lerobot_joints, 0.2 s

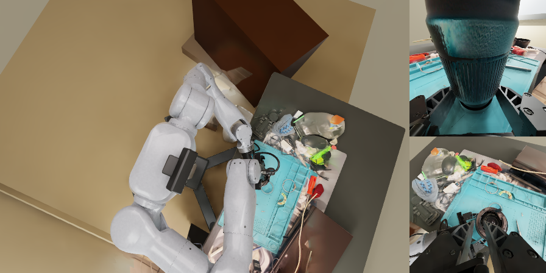R joints 12 -82 -18 -113 154 -3 -68, 349 120 161, 47 18 -87, 35 -94 0, 17. L joints 112 -47 -72 -109 -24 4 -18, 361 95 23, 65 -66 -38, -71 -71 1, 64. Camera 120 14 1039, -7 17 -98, 92 39 0
{"right_j1.pos": 12.4, "right_j2.pos": -81.8, "right_j3.pos": -18.5, "right_j4.pos": -113.0, "right_j5.pos": 154.4, "right_j6.pos": -3.0, "right_j7.pos": -68.3, "right_grip.pos": 21, "left_j1.pos": 111.7, "left_j2.pos": -47.0, "left_j3.pos": -72.5, "left_j4.pos": -109.3, "left_j5.pos": -24.3, "left_j6.pos": 4.1, "left_j7.pos": -17.7, "left_grip.pos": 78}

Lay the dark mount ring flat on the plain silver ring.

{"right_j1.pos": 15.3, "right_j2.pos": -79.6, "right_j3.pos": -15.3, "right_j4.pos": -114.2, "right_j5.pos": 157.1, "right_j6.pos": -1.0, "right_j7.pos": -69.8, "right_grip.pos": 19, "left_j1.pos": 111.7, "left_j2.pos": -47.0, "left_j3.pos": -72.5, "left_j4.pos": -109.3, "left_j5.pos": -24.3, "left_j6.pos": 4.1, "left_j7.pos": -17.7, "left_grip.pos": 100}
